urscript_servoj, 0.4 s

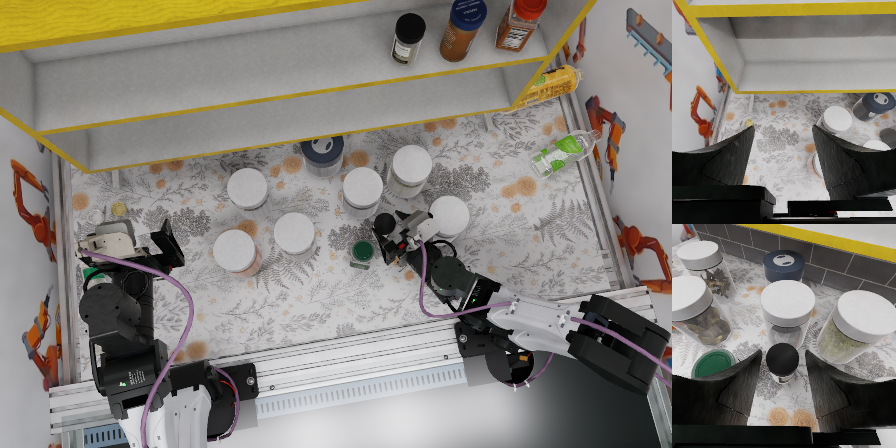R joints 52 67 8 48 23 5, 249 -104 102, 88 45 -16, 46 -89 0, 55. L joints 5 36 48 -23 5 1, 274 315 287, 97 -2 -22, -2 -100 0, 77. Camera 36 42 1130, 22 -4 -98, -18 -98 0
servoj([0.9051, 1.1643, 0.1420, 0.8438, 0.4099, 0.0792]) # right
rq_move(105) # right
servoj([0.0890, 0.6351, 0.8438, -0.4041, 0.0873, 0.0196]) # left
rq_move(48) # left

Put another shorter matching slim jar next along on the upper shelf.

servoj([0.9119, 1.2844, 0.0957, 1.0137, 0.4168, 0.0787]) # right
rq_move(106) # right
rq_move(49) # left
